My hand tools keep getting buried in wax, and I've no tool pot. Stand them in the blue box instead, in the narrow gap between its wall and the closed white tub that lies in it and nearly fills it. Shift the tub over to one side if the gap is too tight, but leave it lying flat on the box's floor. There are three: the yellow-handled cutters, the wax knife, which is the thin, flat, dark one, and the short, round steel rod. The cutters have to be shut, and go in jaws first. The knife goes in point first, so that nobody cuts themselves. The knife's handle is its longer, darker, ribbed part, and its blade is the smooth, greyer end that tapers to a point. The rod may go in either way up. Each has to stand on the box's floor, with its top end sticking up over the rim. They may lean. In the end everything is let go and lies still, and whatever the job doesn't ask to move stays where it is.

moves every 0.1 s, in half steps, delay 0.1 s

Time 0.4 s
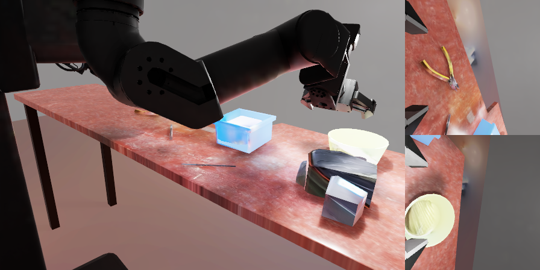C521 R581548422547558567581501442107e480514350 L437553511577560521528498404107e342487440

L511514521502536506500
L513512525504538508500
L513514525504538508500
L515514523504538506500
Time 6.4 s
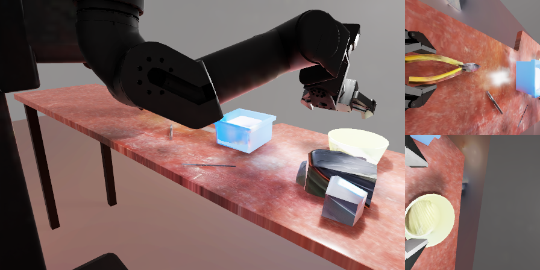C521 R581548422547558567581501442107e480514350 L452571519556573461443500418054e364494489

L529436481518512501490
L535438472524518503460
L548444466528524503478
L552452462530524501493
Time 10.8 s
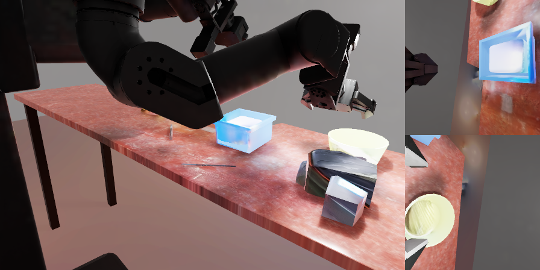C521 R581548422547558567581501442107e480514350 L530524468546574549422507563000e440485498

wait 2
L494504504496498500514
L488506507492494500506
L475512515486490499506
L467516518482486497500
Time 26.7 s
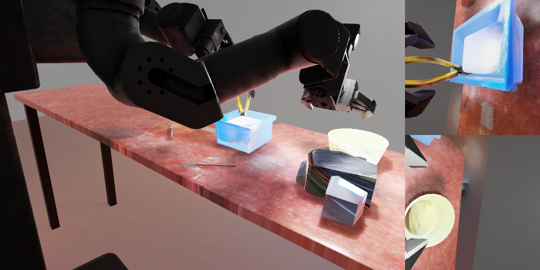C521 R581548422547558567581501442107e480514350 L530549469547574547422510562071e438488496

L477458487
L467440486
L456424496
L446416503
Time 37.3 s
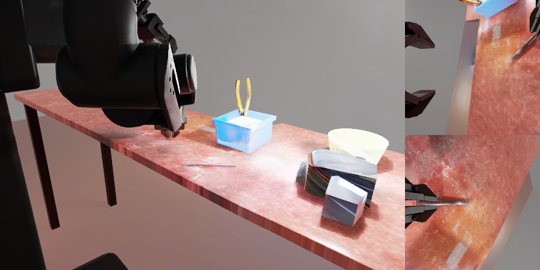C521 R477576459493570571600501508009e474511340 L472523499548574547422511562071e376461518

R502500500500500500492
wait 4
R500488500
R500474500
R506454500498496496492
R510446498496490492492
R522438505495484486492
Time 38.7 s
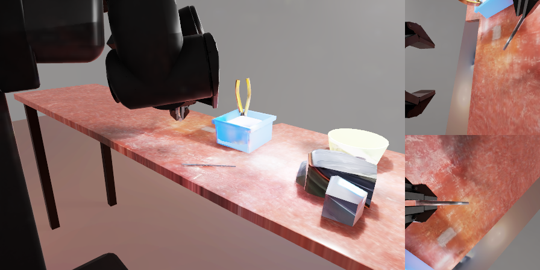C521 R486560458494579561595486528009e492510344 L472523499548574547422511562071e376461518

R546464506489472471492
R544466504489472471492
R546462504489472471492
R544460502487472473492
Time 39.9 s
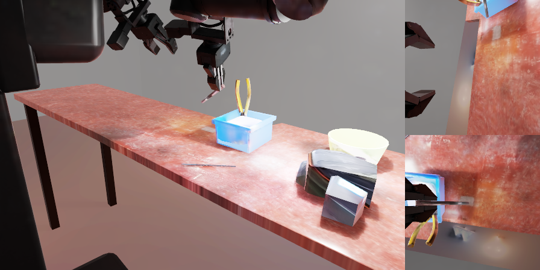C521 R512539457514591539542459581009e539478368 L472523499548574547422511562071e376461518

R548482498487474471492
R546484500487472473492
R552484498487474473492
R550484498487474471492
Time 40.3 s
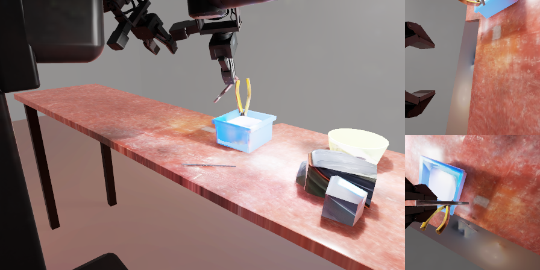C521 R522536457524591534517462591009e544467369 L472523499548574547422511562071e376461518

R548486498487474471492
R548488498487474471492
R550488498485474471492
R548490496485474473492
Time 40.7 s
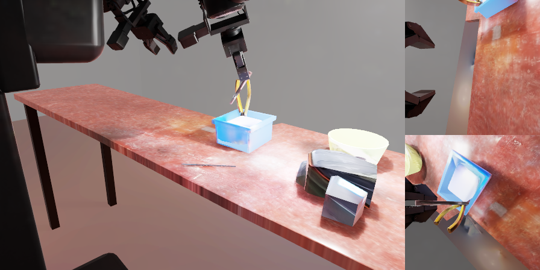C521 R531533456536588531492470595009e547458370 L472523499548574547422511562071e376461518

R548490498487474473492
R530496497493486484492
R526498499493488486492
R528502499491482484492
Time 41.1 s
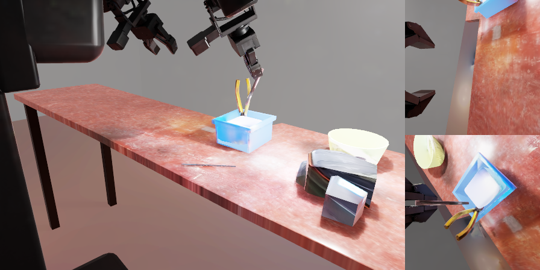C521 R538532456544585530475479594009e549452371 L472523499548574547422511562071e376461518

R530500499493484484492
R518500499496492490492
R512502499496492492492
R512502499494490492492
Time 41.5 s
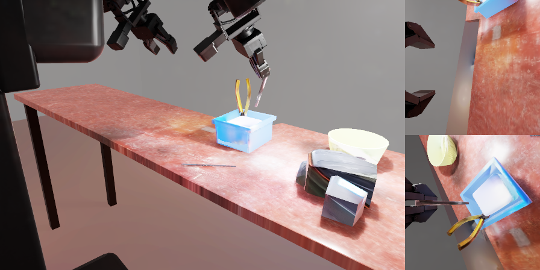C521 R542532456548582531465485593009e549449371 L472523499548574547422511562071e376461518

R516502501496490492492
R516500503496490490492
R510502498496494494492
R508502498496496494492e500504498
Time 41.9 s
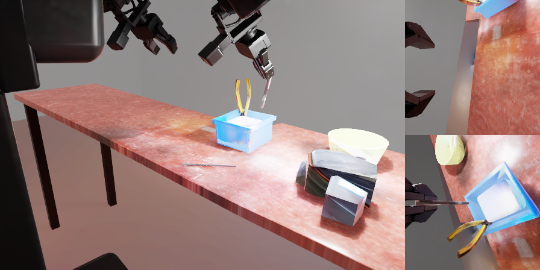C521 R545533456551580532459490591009e549448371 L472523499548574547422511562071e376461518

R510502500496494494492
R506504498
hold
hold
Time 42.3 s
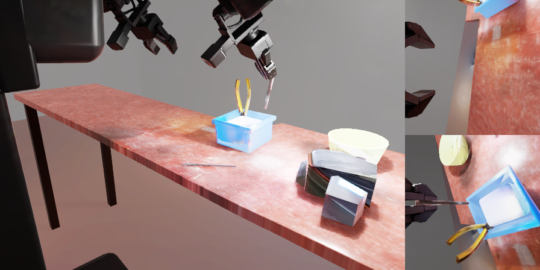C521 R546533455552579531457493590009e549448371 L472523499548574547422511562071e376461518

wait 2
R500506502
R502510504
R502522504502500500492
R502530504
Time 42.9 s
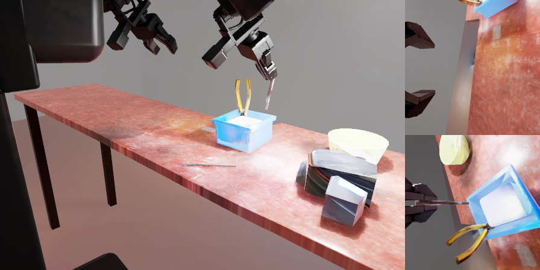C521 R547534457553578533456492590009e549449372 L472523499548574547422511562071e376461518

R500536500
R500536502
R498542500
R496546498
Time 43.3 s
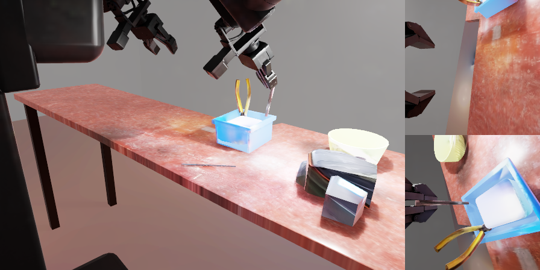C521 R548541457553578533456492590009e548453373 L472523499548574547422511562071e376461518

R494546496
R492542496
R492534496
R494528498
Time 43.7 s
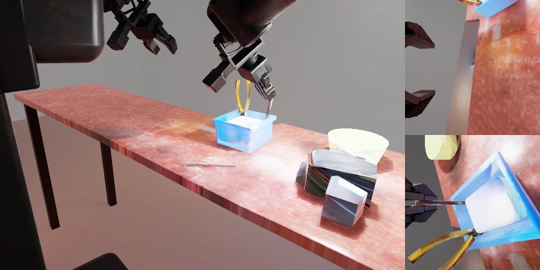C521 R547549457553579533456492590009e547457376 L472523499548574547422511562071e376461518

R496524498
R496520498
R496518498
R496516498e496516496
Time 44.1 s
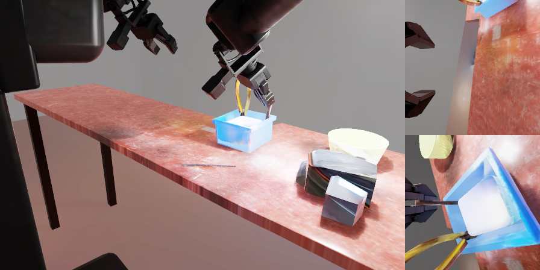C521 R547552457553579533456492590009e546459376 L472523499548574547422511562071e376461518

R496516498e496516496
R496518496
R496512498
R496506500
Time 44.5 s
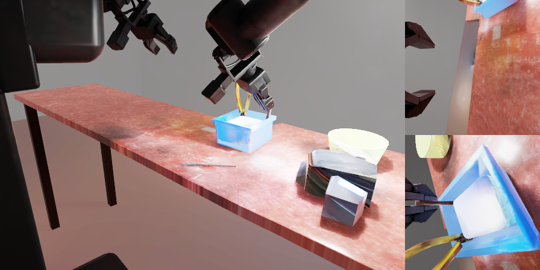C521 R546555456552579532456492590009e546462376 L472523499548574547422511562071e376461518

hold
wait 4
R500500500502500500518
R500500500502500500518
R500500498500500500514
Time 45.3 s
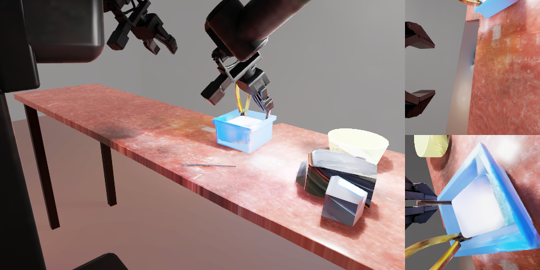C521 R546555456552578533456491590021e546462376 L472523499548574547422511562071e376461518

hold
hold
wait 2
R494492496
R490482494
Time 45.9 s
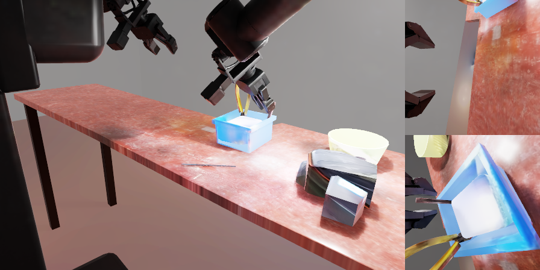C521 R545555456552579533456492590025e546461375 L472523499548574547422511562071e376461518

R482464491
R478448489
R473432487
R471420485
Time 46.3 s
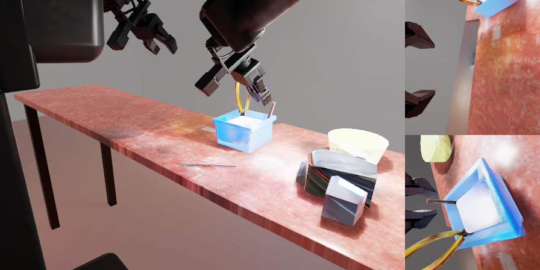C521 R541546453552579532457492590025e547457373 L472523499548574547422511562071e376461518

R475424489
R480432493
R488450497
R494464500
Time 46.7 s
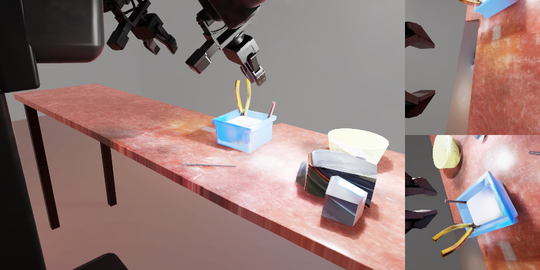C521 R536533450552579533456492590025e549452369 L472523499548574547422511562071e376461518

R498482500e501500488
R500492502e500506492
hold
hold
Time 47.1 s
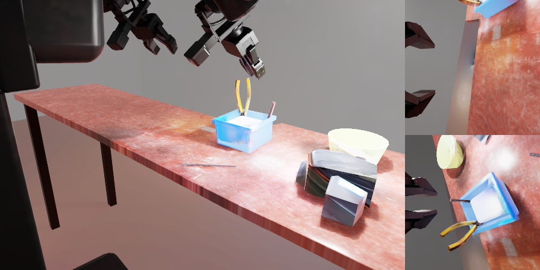C521 R536530450552579533456491590025e549451367 L472523499548574547422511562071e376461518

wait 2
R498504496498502506500
R496508492498504510500
R493514484497506516500
R489522475495506522500
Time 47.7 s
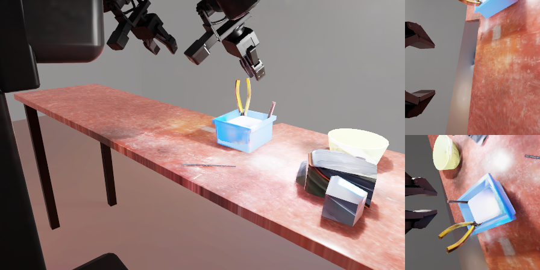C521 R535532448547583530459490591025e549451365 L472523499548574547422511562071e376461518

R487526469493508528507
R484530465492510534507
R484530463492512534508
R488530461490514534505
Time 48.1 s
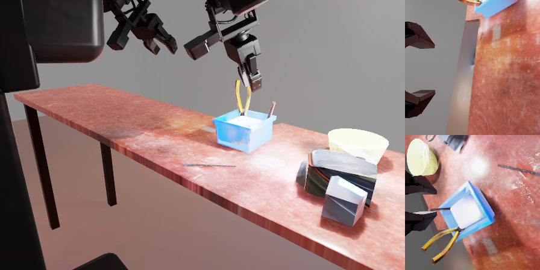C521 R532539441528593522468488594032e548451358 L472523499548574547422511562071e376461518

R488530463490512534506
R490530463492512534500
R488532463492512534506
R490532463490512534500
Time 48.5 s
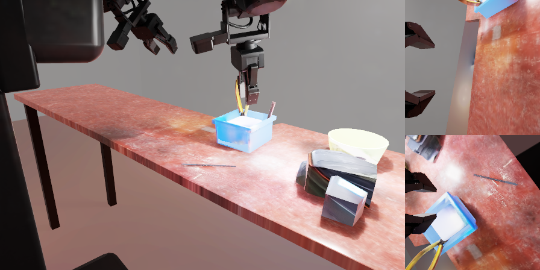C521 R528545432505599514480488597039e547452351 L472523499548574547422511562071e376461518

R490532461490512534506
R490532461492514534500e491516476
R488534461490514534506e491520480
R488534461490512534500
